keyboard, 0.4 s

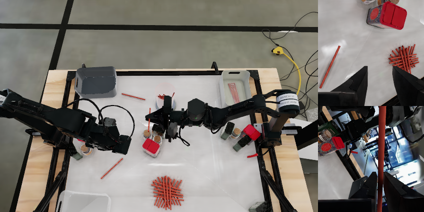R -45 829 338, -100 7 4, -5 -92 40, 5. L -154 861 228, 43 90 -6, 87 -43 -25, 26. Camera 1049, -1 91 42, 100 1 0

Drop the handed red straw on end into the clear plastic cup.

R> d21 f9 w44 k15 e2 l1 x5 L> a19 f42 s11 i3 e9 j8
